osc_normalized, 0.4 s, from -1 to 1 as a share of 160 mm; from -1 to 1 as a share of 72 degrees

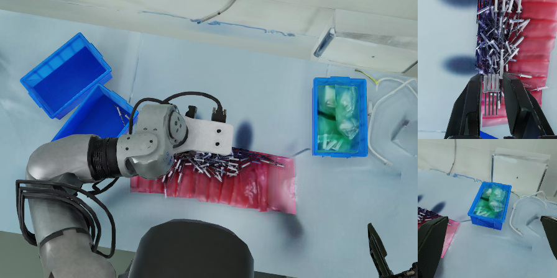R 173 -270 200, 86 41 -30, 42 -91 -4, 82. L 247 60 79, 1 -25 -97, -100 -6 0, 18. Camera 110 4 969, 17 3 -98, 19 -98 0

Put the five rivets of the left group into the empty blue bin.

[0.000, 0.000, 0.000, 0.000, 0.000, 0.000, -1.00, 0.156, 0.482, 0.030, -0.040, -0.029, 0.418, 0.66]
